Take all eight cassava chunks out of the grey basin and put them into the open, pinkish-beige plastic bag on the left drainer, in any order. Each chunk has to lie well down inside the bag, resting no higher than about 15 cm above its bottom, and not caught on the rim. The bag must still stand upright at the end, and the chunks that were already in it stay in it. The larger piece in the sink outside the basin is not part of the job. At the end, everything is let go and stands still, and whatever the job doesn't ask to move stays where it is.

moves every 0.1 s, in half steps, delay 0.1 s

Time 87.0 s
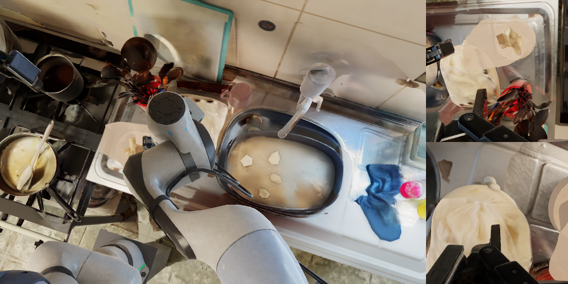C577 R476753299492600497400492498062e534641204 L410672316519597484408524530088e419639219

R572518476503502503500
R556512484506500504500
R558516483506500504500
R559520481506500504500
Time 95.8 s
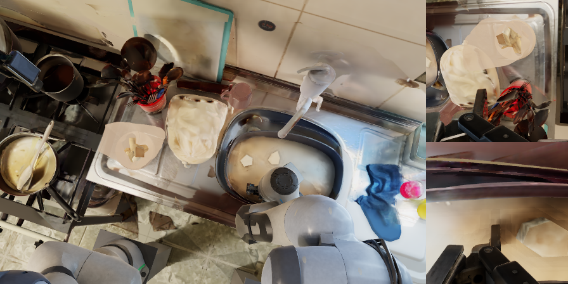C577 R546815276500600500401500517062e548650227 L410672316519597484408524530088e419639219

R499492498
R501492497
R501492497
R501492497
R501492497
R501494497
R501496496
R500498494
R499498492
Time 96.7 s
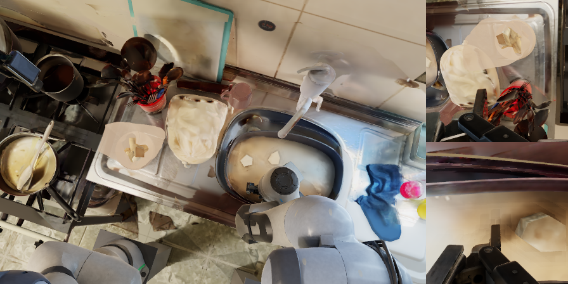C577 R546814276500600501401500517062e548650227 L410672316519597484408524530088e419639219

R499500492
R500500494
hold
hold
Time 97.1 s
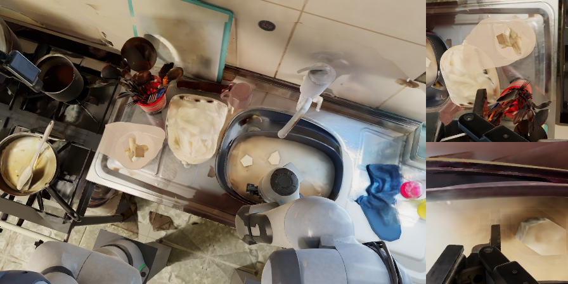C577 R546814275500600500401500517062e548650226 L410672316519597484408524530088e419639219

hold
hold
R500500500498500501460
R500500500498500501460
R500500500498500501460
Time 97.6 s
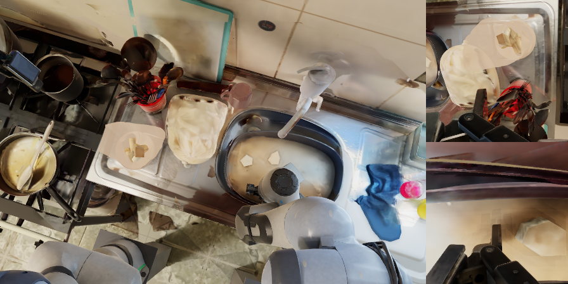C577 R546814275500600500401500517045e548650226 L410672316519597484408524530088e419639219

R501500502500500500460
R501500502501500502463
R501500502501500502463
R501500502501500502463
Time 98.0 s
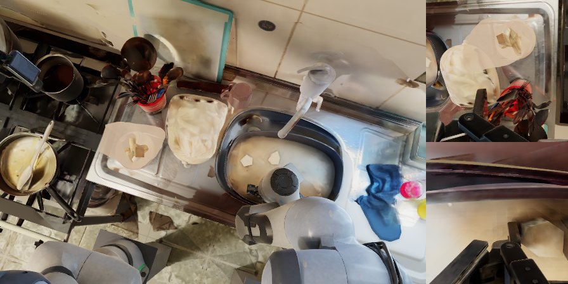C577 R546814275500600500401500517037e548650226 L410672316519597484408524530088e419639219

hold
hold
hold
hold
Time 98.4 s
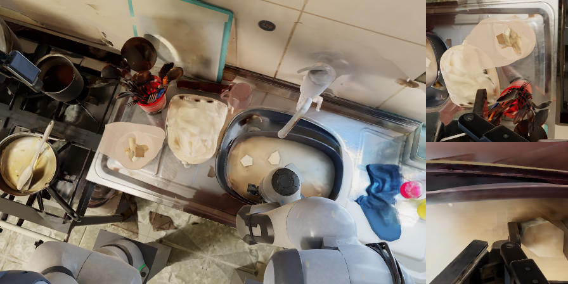C577 R546814275500600500401500517037e548650226 L410672316519597484408524530088e419639219

hold
hold
hold
hold
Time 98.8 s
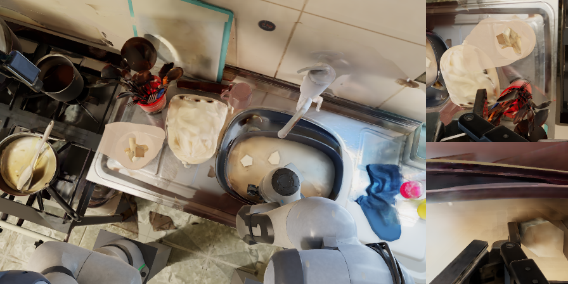C577 R546814275499600500401499516037e549650226 L410672316519597484408524530088e419639219

hold
R498480501
R498458501
R500426500
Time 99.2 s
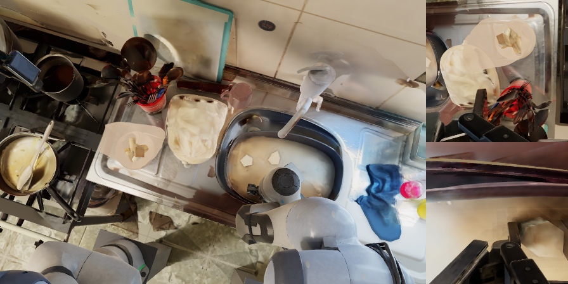C577 R545813276499600500401499517037e548648223 L410672316519597484408524530088e419639219

R501398496
R480376490
R457364485499496498490
R422370487502492499490
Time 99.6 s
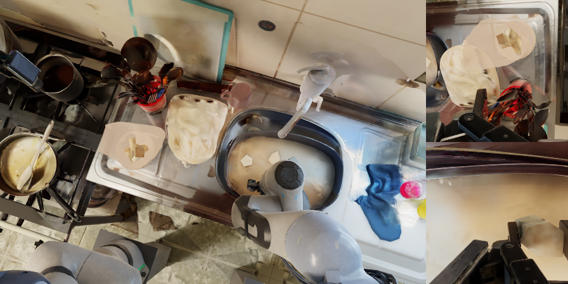C577 R543798277498600499401498517037e545643209 L410672316519597484408524530088e419639219

R397382494503490501490
R382394511503488501490
R378406525501488504490
R378408544499492504490
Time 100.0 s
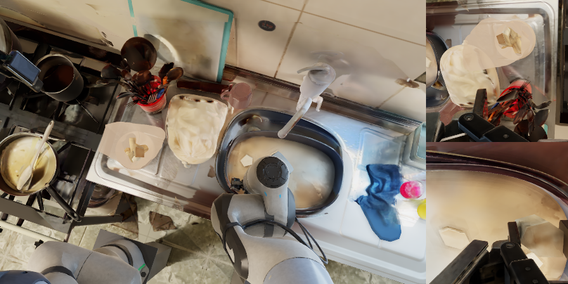C577 R527781277497600501400497509037e538639191 L410672316519597484408524530088e419639219

R376410557498494507490
R374410564498494507490
R372412567498494507490
R371412567498494507490
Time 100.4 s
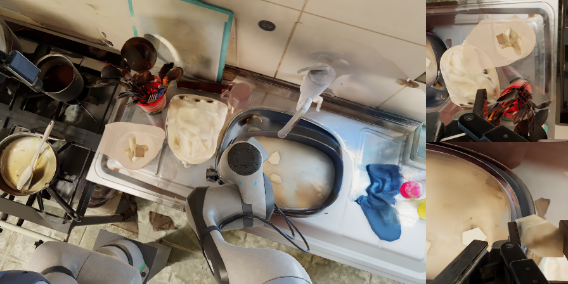C577 R509767285495600501400495503037e536639186 L410672316519597484408524530088e419639219

R371414569496496508490
R380432564494496508490
R391452561494498506490
R401468557494498506490
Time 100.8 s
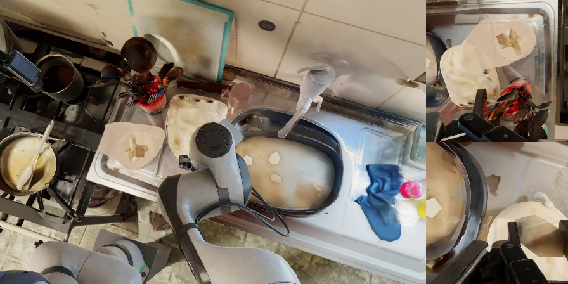C577 R492753292491600502400492497037e536639188 L410672316519597484408524530088e419639219

R426484549493500504490
R426490549492500502490
R422492551494500500490
R410490554496500499490
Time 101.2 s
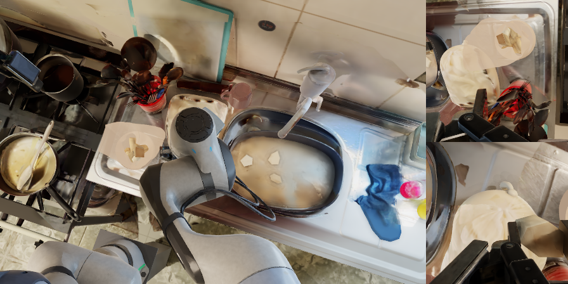C577 R481749296488599501401488495037e535640194 L410672316519597484408524530088e419639219

R425496548
R423500548496500499490
R420502551
R412502554496500499490
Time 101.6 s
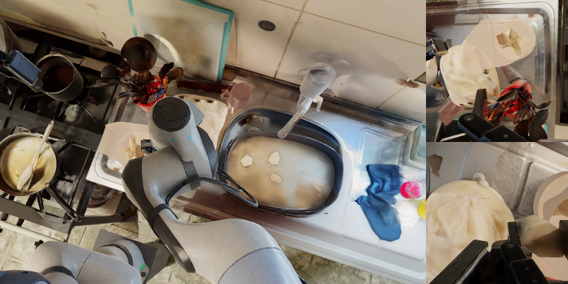C577 R470747300487599500401487492037e534641202 L410672316519597484408524530088e419639219

R426506549
R424518550
R420528551
R410536554497504497490
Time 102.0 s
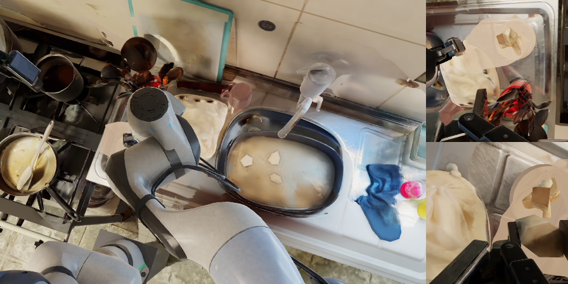C577 R459746303486599500401486490037e532643210 L410672316519597484408524530088e419639219

R425534548497504497490
R440556543497504497490
R454576538499506496490
R457594537499506496490
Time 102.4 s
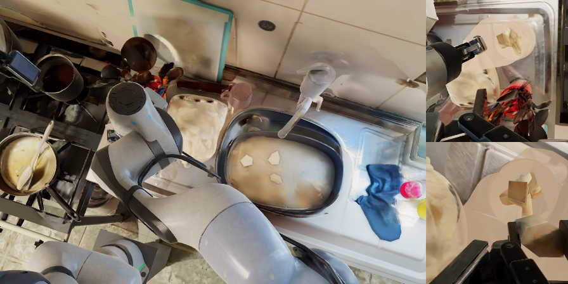C577 R449751306486599498402486490037e530647219 L410672316519597484408524530088e419639219

R466580536501506496490
R471588535501506497490
R478594535503506497490
R481606531503506497490
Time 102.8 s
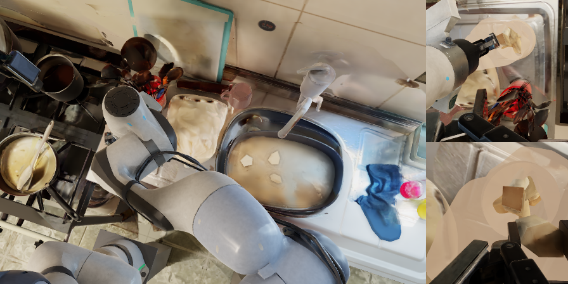C577 R445762307486599497402486490037e528651226 L410672316519597484408524530088e419639219

R484594528503506497490
R485592524503506497490
R487586523503506497490
R488580523503506495490
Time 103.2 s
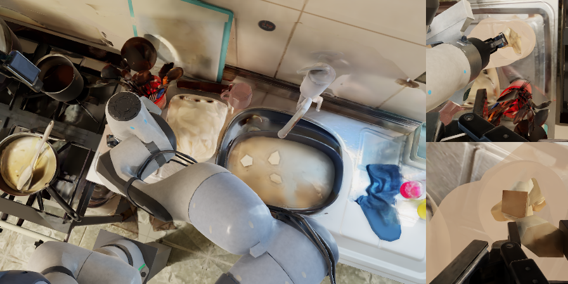C577 R444773307486599497402485490037e526655231 L410672316519597484408524530088e419639219

R490574520503506495490
R490566522505506496490
R488558523505506496490
R490552522505506496490
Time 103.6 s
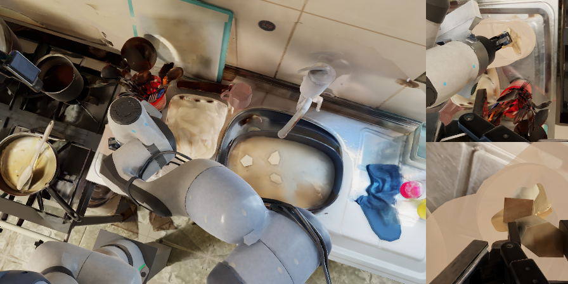C577 R443780307486599497402485490036e525658234 L410672316519597484408524530088e419639219

R492546521505506496490
R494544521505506496490
R494544521503506497490
R494544521503504495490
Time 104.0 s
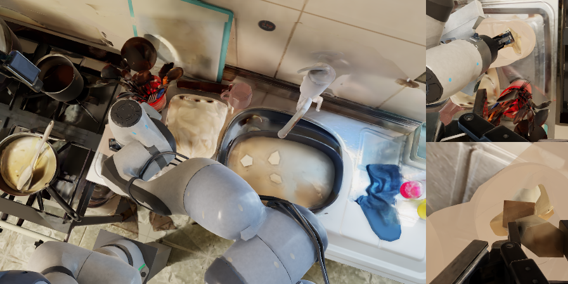C577 R442783307485599497402485491036e524659236 L410672316519597484408524530088e419639219

R494542521503504495490
R494538521505504496490
R493534523505504496517
R495532523505506496517
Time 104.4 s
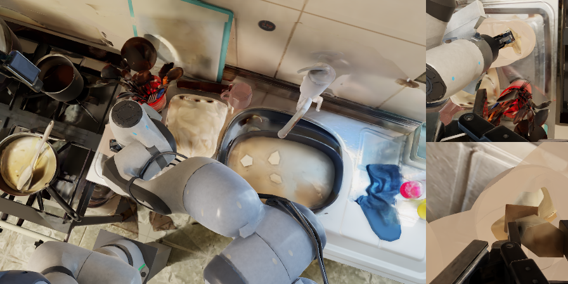C577 R442784307486599497402485491036e523660236 L410672316519597484408524530088e419639219

R494530521504506494517
R494530521504506494511
R494530521503504497500
R493526517
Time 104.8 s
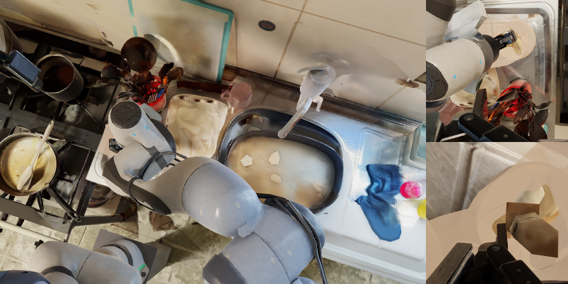C577 R442786308487599498401487492053e523661237 L410672316519597484408524530088e419639219

R494520515
R497510511
R499500504
R500494500
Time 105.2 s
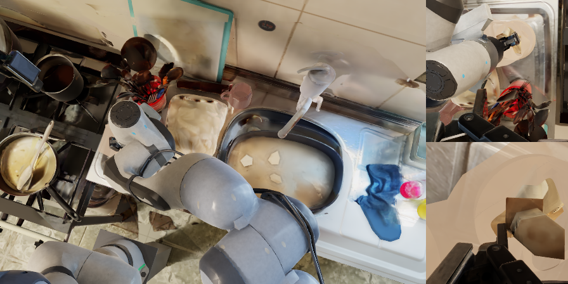C577 R441789310487599498401487492053e522663239 L410672316519597484408524530088e419639219

R503492497
R503494495
R504494494
R504494494
R504494494
R504494494
R504494494
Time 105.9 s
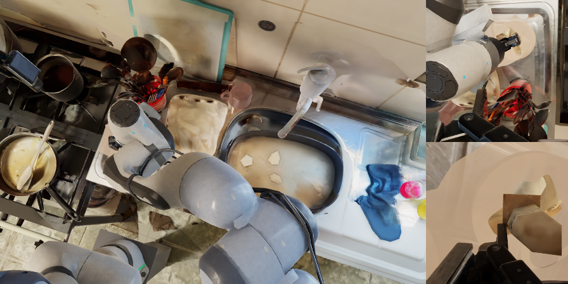C577 R441789311487599499401487492053e522664239 L410672316519597484408524530088e419639219

R504496494
R506498494
R506500492
R506502492
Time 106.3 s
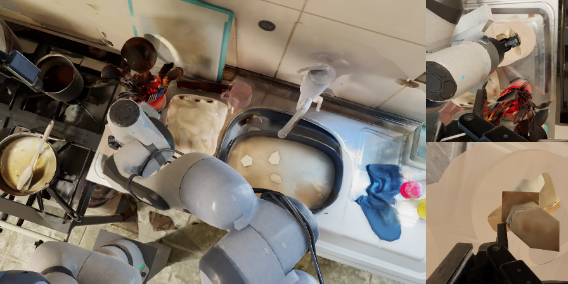C577 R441788311487599499401487492053e522663239 L410672316519597484408524530088e419639219

R504502494
R503500497
hold
hold
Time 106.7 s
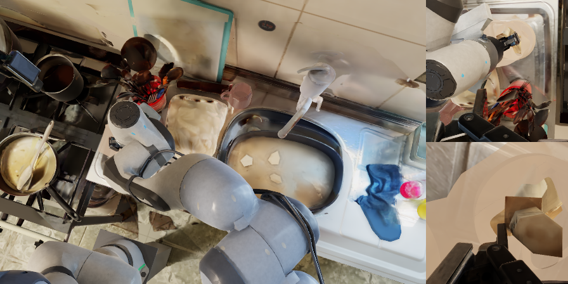C577 R441788310487599499401487492053e522662238 L410672316519597484408524530088e419639219

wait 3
R504472501
R506444500
R511402501
R512370498
R517350494
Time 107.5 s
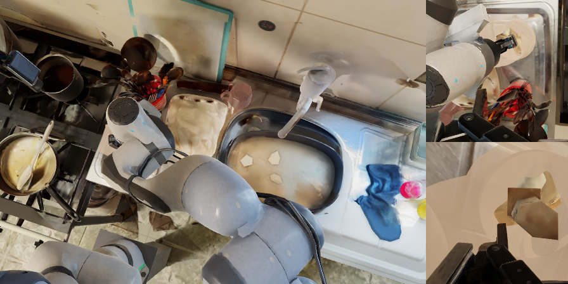C577 R443778311488599499401488494053e524658234 L410672316519597484408524530088e419639219

R523342493
R551362483
R580384474
R595432469501494502500
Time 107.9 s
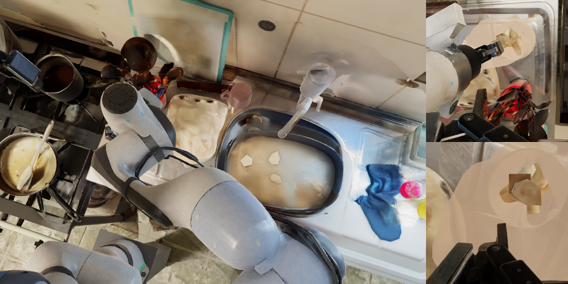C577 R450755309488599499401488494053e528650222 L410672316519597484408524530088e419639219

R600468463
R595492461
R565500468
R563504473503494503500
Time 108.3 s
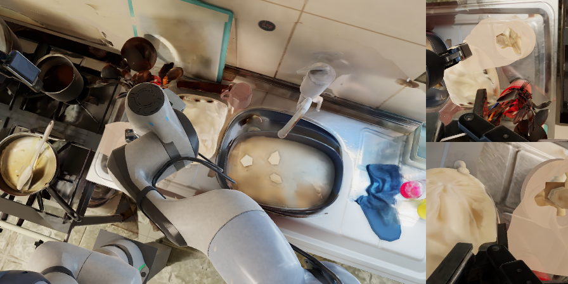C577 R466751304491600498401490494053e533644211 L410672316519597484408524530088e419639219

R564508477507494502500
R572510476507492502500
R560506483508494504500
R561508482508494504505
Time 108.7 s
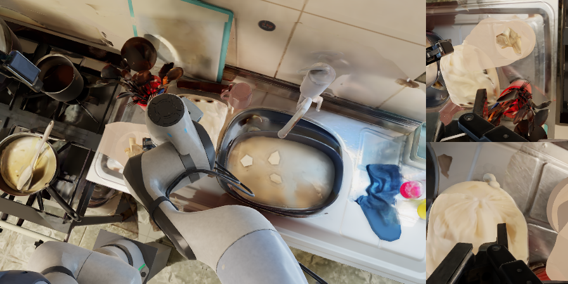C577 R477754299493600498401493492053e534641204 L410672316519597484408524530088e419639219

R566510483509492503505
R574516480509492501505
R558512485509494503500
R558516485509494503500
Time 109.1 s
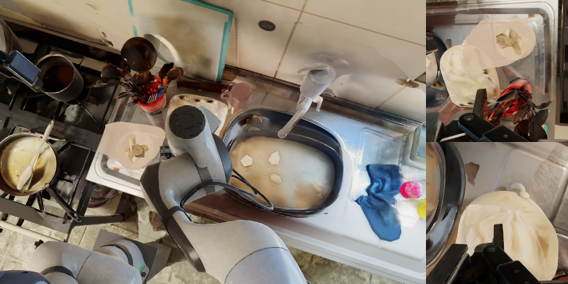C577 R488757295495600500401495491058e536640197 L410672316519597484408524530088e419639219

R560518485509492503500
R568524482509492501500
R555518488508492504500
R555520488509494503500
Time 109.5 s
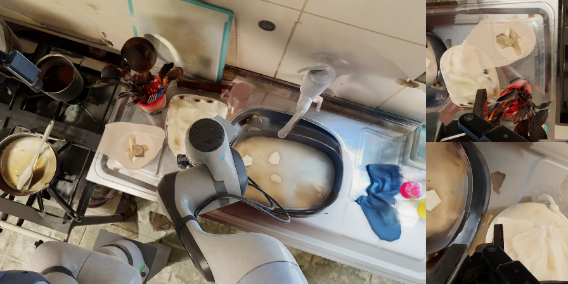C577 R499761291496600501401497489058e536639192 L410672316519597484408524530088e419639219

R559524487509492503500
R566530483509492501500
R553522489509492501500
R555522488509494501500
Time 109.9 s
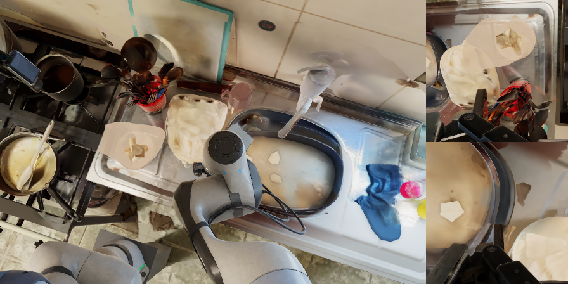C577 R509767287498600503401498488058e537639189 L410672316519597484408524530088e419639219

R558524490511492501500
R567528487511492501500
R556522492509492501500
R558522492511492501500
